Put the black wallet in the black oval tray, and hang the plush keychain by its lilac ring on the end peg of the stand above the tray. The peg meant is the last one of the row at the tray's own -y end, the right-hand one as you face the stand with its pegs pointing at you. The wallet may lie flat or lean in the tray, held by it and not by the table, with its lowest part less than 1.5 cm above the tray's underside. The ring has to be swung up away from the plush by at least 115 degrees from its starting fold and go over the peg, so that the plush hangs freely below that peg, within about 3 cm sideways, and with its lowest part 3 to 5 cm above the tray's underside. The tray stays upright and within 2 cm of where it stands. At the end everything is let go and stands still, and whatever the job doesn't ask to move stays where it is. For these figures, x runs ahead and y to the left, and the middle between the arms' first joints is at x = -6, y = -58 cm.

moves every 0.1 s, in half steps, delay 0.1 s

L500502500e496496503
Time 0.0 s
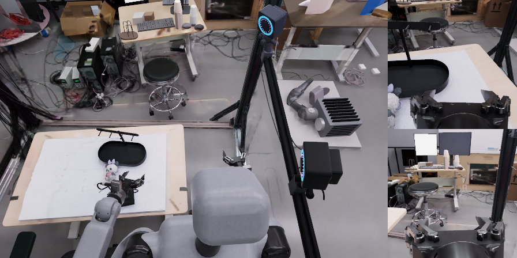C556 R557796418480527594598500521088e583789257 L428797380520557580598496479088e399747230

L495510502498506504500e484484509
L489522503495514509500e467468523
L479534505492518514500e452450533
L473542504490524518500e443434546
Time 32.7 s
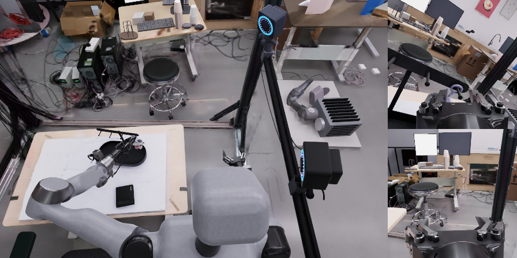C556 R557796418480527594598500521088e583789257 L418784427543523587582449473041e383693307

L472490435495498502500
L474488440495498502500
L481502439485498506509
L484514434478496511509e487490406
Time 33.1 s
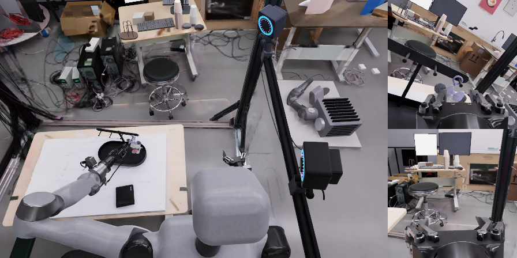C556 R557796418480527594598500521088e583789257 L413784415542529586583449477042e379690293

L492508448483496507506e493490430
L500512454480496507500
L498524449472498514500
L499530443468498517500
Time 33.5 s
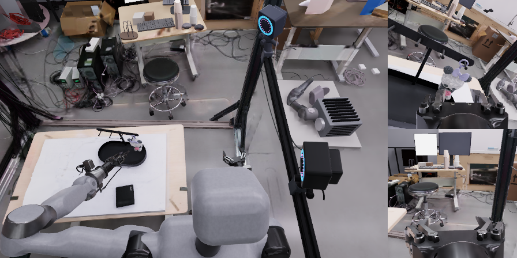C556 R557796418480527594598500521088e583789257 L410787404536545581587453487049e379684283

L498534442468496517500
L501534439466498516500
L501534439466498516500
L499532440466496516500
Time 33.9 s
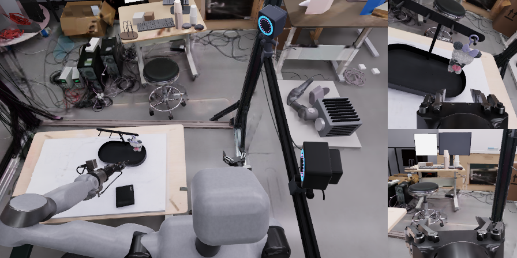C556 R557796418480527594598500521088e583789257 L409794392528567569592462500049e385670288

L500534438466496516500
L500534441466498516500
L502536442467498514500
L502534442469498515500
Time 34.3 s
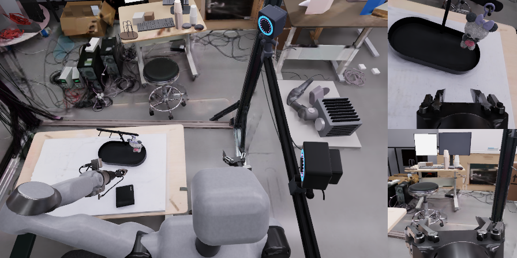C556 R557796418480527594598500521088e583789257 L408801380517584551596474511049e391661294

L500534441468498517500
L503520465479500509500
L505518471483500507500
L499520465481498510500
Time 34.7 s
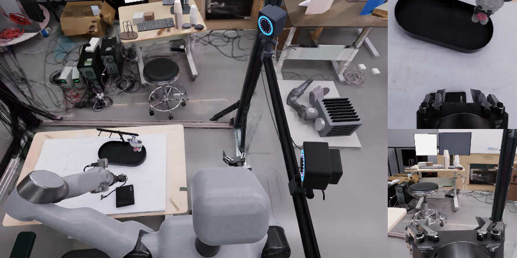C556 R557796418480527594598500521088e583789257 L408806371508593535598485516049e396657301

L499520468481498510500
L502514476486500504500
L502512480489500503500
L498510483490498506500
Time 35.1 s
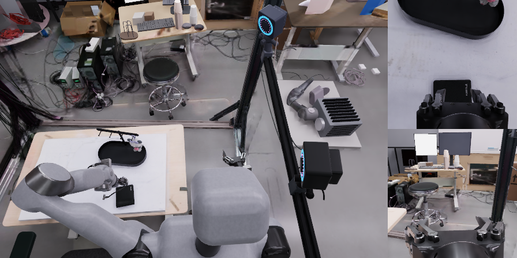C556 R557796418480527594598500521088e583789257 L407810365503597524598492519049e399656306

L499510486491500504500
L499510486491500504500
L499508486493500505500
L500508487494500503500e501504507
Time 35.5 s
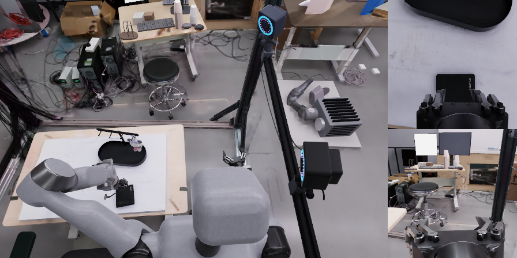C556 R557796418480527594598500521088e583789257 L407811363499598518598497520049e401656309

L501508485492500502500e497508505
L501506489
hold
hold
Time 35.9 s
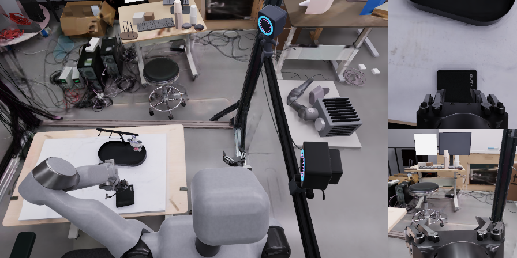C556 R557796418480527594598500521088e583789257 L407812361498599514598499520049e401657311

hold
L493514526500498500519
L487526552500498500519
L490520543500500500513
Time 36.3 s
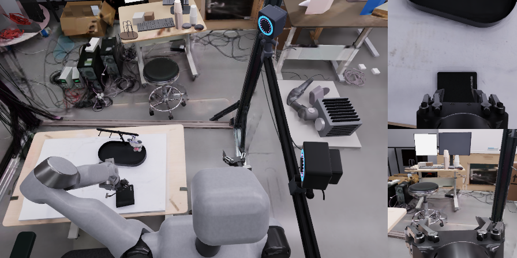C556 R557796418480527594598500521088e583789257 L406814364498599514598499521059e401659313

L490522543
L490530552
L489536544e493544530
L495538527e489542521
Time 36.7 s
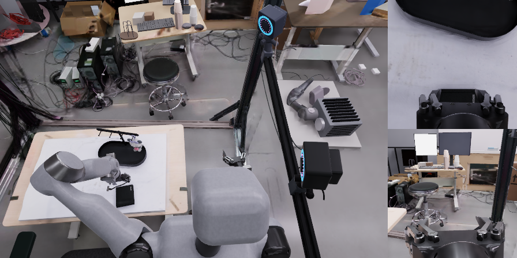C556 R557796418480527594598500521088e583789257 L404819373498599514598499521067e401665320

L498538508
L499536502
L501524489
L505512482
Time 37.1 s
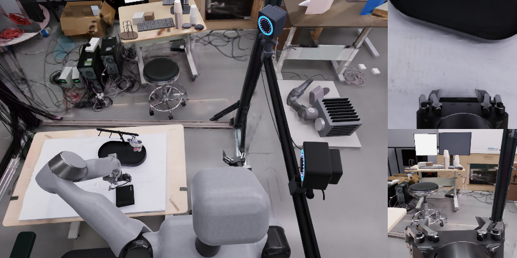C556 R557796418480527594598500521088e583789257 L404826375498599514598499521067e399671323

L512504470500506500500e484502480
L516502459500512500500e484498475
L526502444500522500500
L528502431498528499500
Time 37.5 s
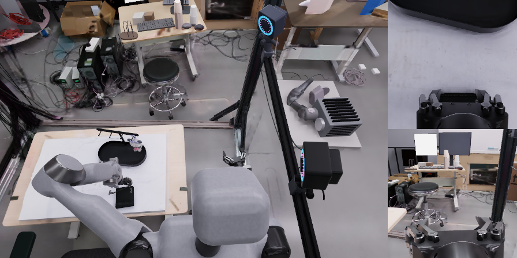C556 R557796418480527594598500521088e583789257 L406827369498599515599500514067e397671320

L524502440496520498500
L516500454498514499500
L513500459500516500500
L509490471498510499500
